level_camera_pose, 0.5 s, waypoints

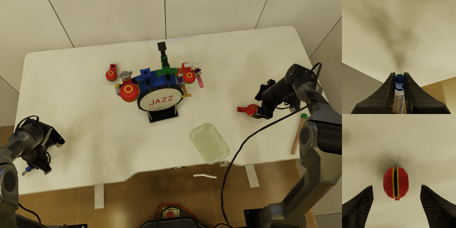R 309 807 410, -24 97 7, -26 0 -96, 69. L -464 829 209, -43 88 -19, 70 19 -69, 12. Camera 868, 0 90 43, 100 1 0
R577702353476597507474500404069 L384707302457588481570519431012

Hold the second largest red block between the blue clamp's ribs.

R576707353476597507475501403068 L386696305457588480571520432000
